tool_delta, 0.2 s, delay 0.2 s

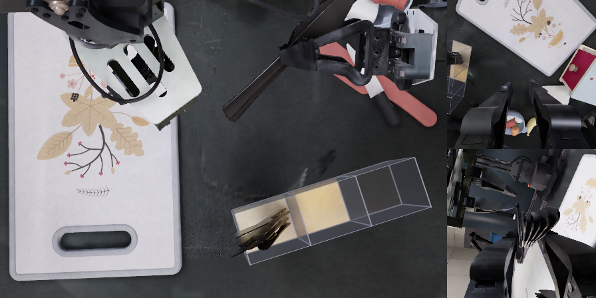R 72 461 122, -99 11 4, 12 94 32, 21. L -77 457 105, 1 100 0, -62 0 79, 21. Camera 709, 2 100 7, 100 -2 0

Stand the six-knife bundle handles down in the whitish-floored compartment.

R475473479493484465479 L502502500500500499499
